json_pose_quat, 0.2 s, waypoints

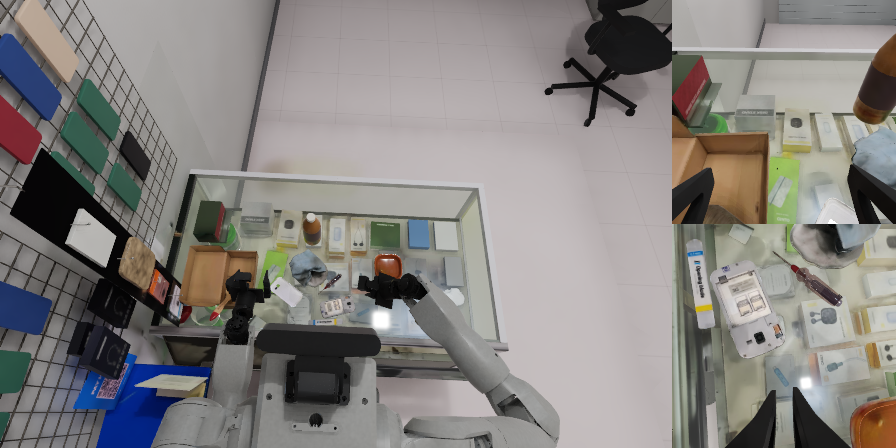R 419 -131 104, 12 54 -83, 99 -11 8, 11. L 449 250 147, 93 0 -36, 1 -100 1, 89. Camera 57 -16 1336, 44 0 -90, 5 -100 2
{"right": {"position": [0.419, -0.131, 0.104], "rotation": [0.166, -0.705, -0.647, -0.238], "gripper": 0.011}, "left": {"position": [0.449, 0.250, 0.147], "rotation": [0.002, 0.824, 0.005, 0.567], "gripper": 0.089}}

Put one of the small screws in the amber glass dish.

{"right": {"position": [0.425, -0.127, 0.102], "rotation": [0.151, -0.657, -0.708, -0.210], "gripper": 0.012}, "left": {"position": [0.449, 0.250, 0.149]}}
